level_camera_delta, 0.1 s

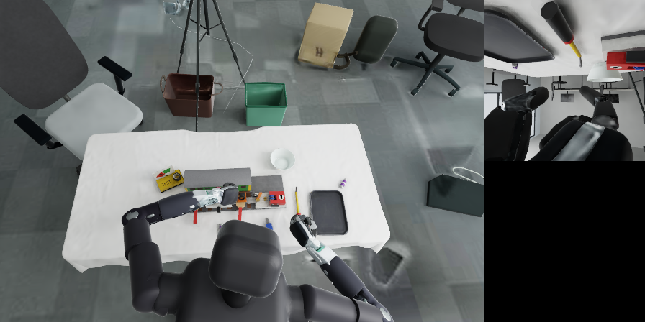R 263 1097 305, 26 47 84, -96 0 30, 39, tips 17 11 127, 21 79 147, 6 39 86, -11 34 83, -29 33 81. L -54 1079 400, -9 83 55, 100 8 5, 28, tips -35 9 128, -33 69 144, -11 34 85, 6 36 82, 22 39 80. Camera 1197, 1 89 46, 100 -2 0

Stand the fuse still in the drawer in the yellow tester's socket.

R500500500500500500506i500500500 L501509501500500500501t500501500i500499500r500500500
